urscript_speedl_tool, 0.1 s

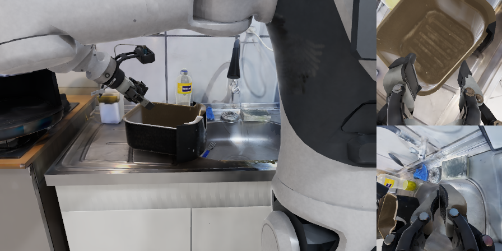R 408 240 978, -48 40 78, 73 68 10, 0. L -125 253 773, 56 66 50, 51 20 -84, 55. Camera 431, 0 40 92, 100 0 0

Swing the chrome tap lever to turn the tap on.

speedl(in_tool([-0.023, -0.058, 0.140, 0.17, -0.05, 0.30]), a=5) # right
rq_move(255) # right
speedl(in_tool([-0.035, 0.054, 0.048, -0.32, -0.23, 0.28]), a=5) # left
rq_move(140) # left
